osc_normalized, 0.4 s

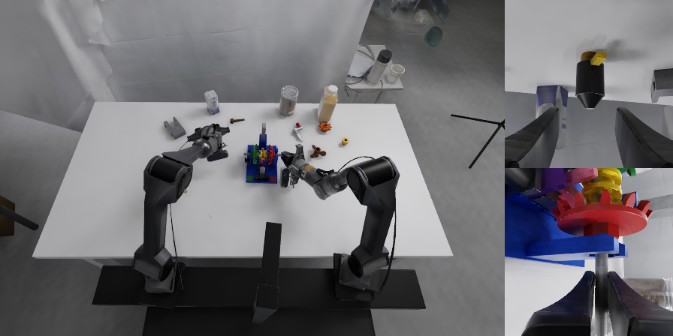R 406 -106 72, 80 48 -36, 43 -2 90, 10. L 523 195 75, 74 23 -64, -29 96 1, 40. Camera -173 38 927, 52 -2 -85, -1 -100 2

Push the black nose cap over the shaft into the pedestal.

[0.000, 0.000, 0.000, 0.000, 0.000, 0.000, 1.00, 0.119, 0.044, -0.105, 0.000, -0.003, 0.012, 0.23]
